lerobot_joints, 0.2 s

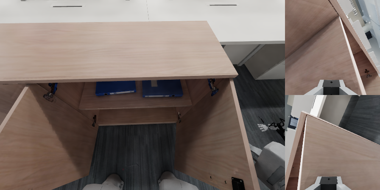R joints -12 -52 -17 -104 27 98 81, 227 -378 837, 82 29 -50, -37 -39 -84, 0. L joints -7 -37 45 -83 -38 79 46, 235 495 837, 70 -59 -41, -5 -62 79, 0. Camera 221 -11 1248, 48 -3 -88, -4 -100 1
{"right_j1.pos": -12.0, "right_j2.pos": -52.3, "right_j3.pos": -17.2, "right_j4.pos": -103.8, "right_j5.pos": 26.7, "right_j6.pos": 98.0, "right_j7.pos": 80.8, "right_grip.pos": 0, "left_j1.pos": -7.1, "left_j2.pos": -37.0, "left_j3.pos": 45.0, "left_j4.pos": -83.2, "left_j5.pos": -38.3, "left_j6.pos": 78.9, "left_j7.pos": 46.2, "left_grip.pos": 0}

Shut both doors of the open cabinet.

{"right_j1.pos": -12.9, "right_j2.pos": -53.5, "right_j3.pos": -14.4, "right_j4.pos": -105.7, "right_j5.pos": 27.4, "right_j6.pos": 99.6, "right_j7.pos": 82.6, "right_grip.pos": 0, "left_j1.pos": -2.0, "left_j2.pos": -40.6, "left_j3.pos": 38.3, "left_j4.pos": -89.1, "left_j5.pos": -37.6, "left_j6.pos": 82.2, "left_j7.pos": 44.4, "left_grip.pos": 0}
